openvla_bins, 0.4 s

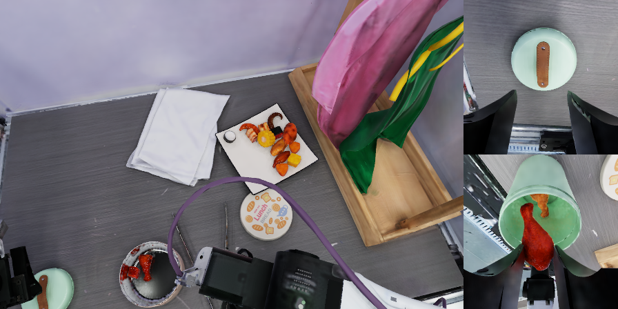R 69 249 523, -13 40 91, 28 -86 42, 34. L -431 278 605, -8 16 98, 96 -24 11, 57. Camera 769, 0 -43 -90

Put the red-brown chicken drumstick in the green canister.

128 142 158 129 128 128 0 128 128 128 128 128 128 168
